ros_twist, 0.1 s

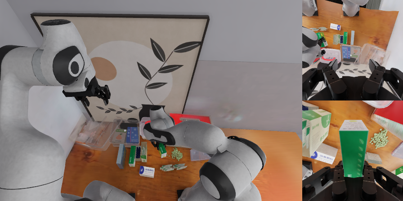R 301 -53 196, -35 -10 -93, 26 -97 1, 34. L 322 251 681, 1 0 -100, 0 100 0, 72. Camera -76 32 1139, 65 -3 -76, -6 -100 -1

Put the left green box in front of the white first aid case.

right_twist: {linear: {x: -0.007, y: 0.001, z: -0.256}, angular: {x: 0.00, y: 0.00, z: 0.00}}
right_gripper: {position: 0.034}
left_twist: {linear: {x: 0.000, y: 0.000, z: 0.000}, angular: {x: 0.00, y: 0.00, z: 0.00}}
left_gripper: {position: 0.072}
